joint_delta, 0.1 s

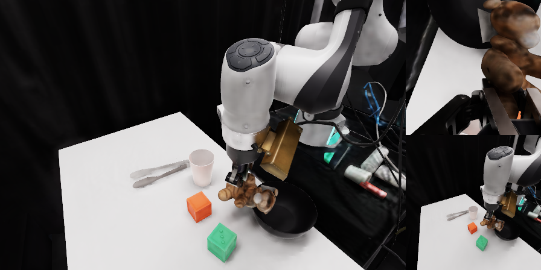R joints 21 6 -8 -142 -8 137 81, 417 82 147, -15 -14 -98, 85 48 -20, 25. Camera 690 363 556, -41 -71 -57, -86 51 -3

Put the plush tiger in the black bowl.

R520440511438549509610475
